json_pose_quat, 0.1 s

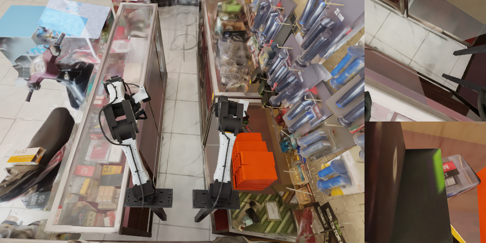R 450 -333 68, 0 -73 -68, -98 -12 14, 21. L 431 229 224, 11 -45 -89, -87 -47 13, 98. Camera -154 13 1119, 51 0 -86, 2 -100 2
{"right": {"position": [0.450, -0.333, 0.068], "rotation": [0.307, 0.705, -0.586, 0.254], "gripper": 0.021}, "left": {"position": [0.431, 0.229, 0.224], "rotation": [0.172, 0.843, -0.484, 0.162], "gripper": 0.098}}

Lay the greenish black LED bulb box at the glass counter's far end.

{"right": {"position": [0.472, -0.334, 0.119], "rotation": [0.296, 0.706, -0.583, 0.271], "gripper": 0.006}, "left": {"position": [0.431, 0.230, 0.224], "rotation": [0.171, 0.843, -0.483, 0.163]}}
